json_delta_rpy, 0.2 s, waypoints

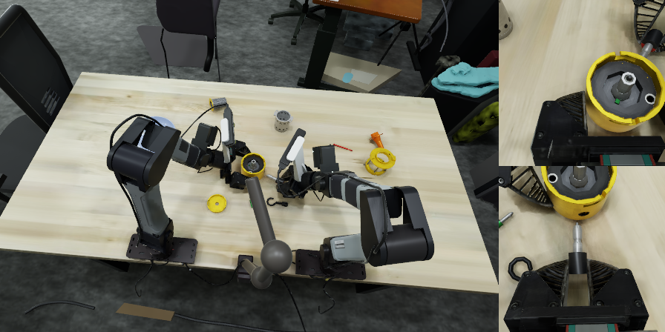R 255 -93 23, 31 60 -74, 92 -39 7, 22. L 297 7 27, 15 -85 -50, -99 -17 0, 84. Camera -170 -8 846, 50 3 -87, 9 -100 2

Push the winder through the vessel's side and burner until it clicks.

{"right": {"position": {"x": 15.8, "y": 1.2, "z": 12.7}, "rotation": {"roll": 0.7, "pitch": -2.0, "yaw": 1.7}, "grip": 0.18}, "left": {"rotation": {"roll": -0.1, "pitch": 0.0, "yaw": -0.1}, "grip": 0.81}}
